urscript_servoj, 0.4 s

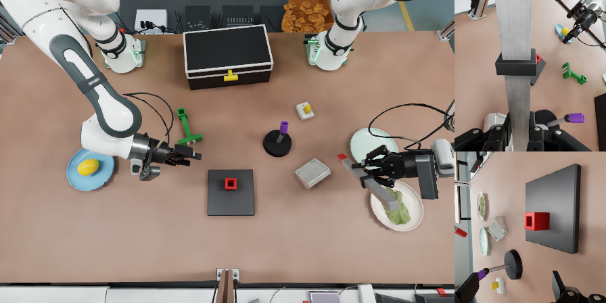R joints 3 30 25 -108 71 141 -33, 588 -105 179, 6 82 -57, 1 -57 -82, 89. L joints 10 28 -3 -94 -51 101 78, 645 417 259, -5 -80 -60, -76 -36 54, 23. Camera 820 19 943, -33 -1 -94, 0 100 -1
servoj([0.0470, 0.5314, 0.4396, -1.8854, 1.2411, 2.4648, -0.5747]) # right
rq_move(0) # right
servoj([0.1774, 0.4804, -0.0590, -1.6448, -0.8868, 1.7607, 1.3552]) # left
rq_move(188) # left

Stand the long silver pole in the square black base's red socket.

servoj([0.1303, 0.5175, -0.1163, -1.6325, -0.9425, 1.8469, 1.4484]) # left
rq_move(255) # left
